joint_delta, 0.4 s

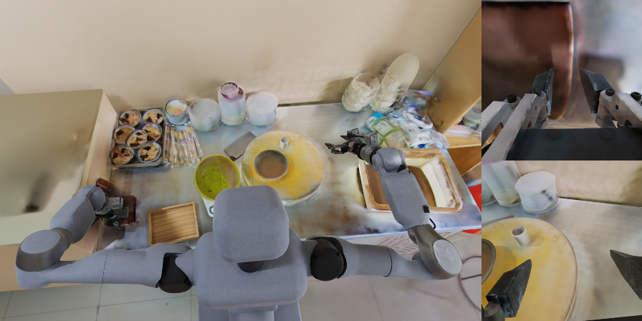R joints -110 10 82 100 70 -36 -25, 540 -435 230, 74 34 -58, 41 -91 -1, 88. L joints 71 20 -4 -95 -21 -1 51, 294 576 17, 0 0 -100, -99 -12 0, 31. Camera -161 25 1273, 51 -2 -86, -7 -100 -1

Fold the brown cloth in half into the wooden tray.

L505496500500502501500469
